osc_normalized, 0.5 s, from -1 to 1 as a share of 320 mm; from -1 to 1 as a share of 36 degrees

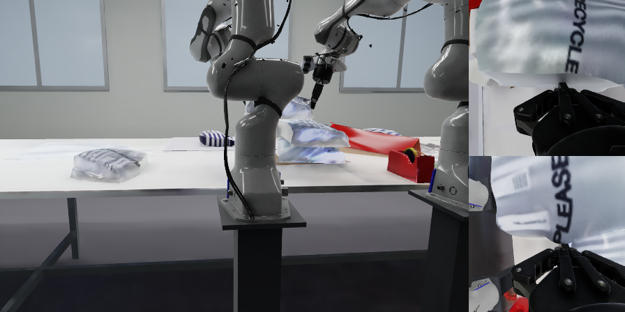R 509 -21 255, -25 37 -90, 93 -17 -33, 0. L 582 243 266, -7 -53 -84, -98 18 -4, 0. Camera -928 453 323, 98 -10 -19, -10 -99 0

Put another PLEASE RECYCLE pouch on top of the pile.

[0.197, -0.274, -0.028, 0.004, -0.004, 0.067, 1.00, 0.168, -0.268, -0.027, 0.006, 0.000, 0.068, 1.00]
